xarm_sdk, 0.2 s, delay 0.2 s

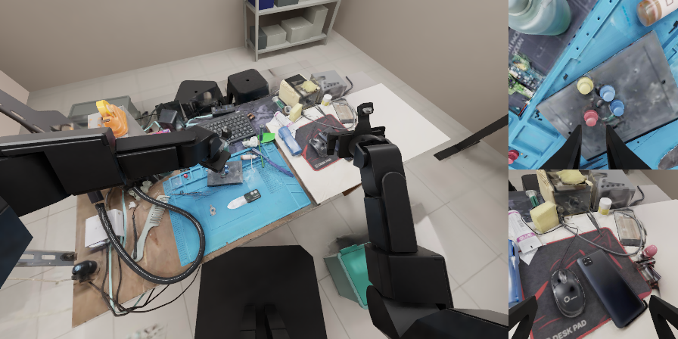R 555 -270 158, 84 -9 -54, 0 -99 16, 99. L 515 141 44, 6 -3 -100, -48 -87 0, 21. Base. Camera 217 23 565, 48 -2 -87, -3 -100 0
right.set_servo_cartesian([555.0, -270.3, 157.8, 163.7, -55.9, 13.4])
right.set_gripper_position(843)
left.set_servo_cartesian([515.0, 140.9, 43.9, -179.9, -3.8, -29.0])
left.set_gripper_position(180)
base.move(0.0, 0.0, 0.0)

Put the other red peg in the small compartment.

right.set_servo_cartesian([555.2, -270.1, 157.9, 163.7, -55.9, 13.4])
left.set_servo_cartesian([519.4, 139.8, 41.9, -179.9, -4.1, -28.9])
left.set_gripper_position(188)
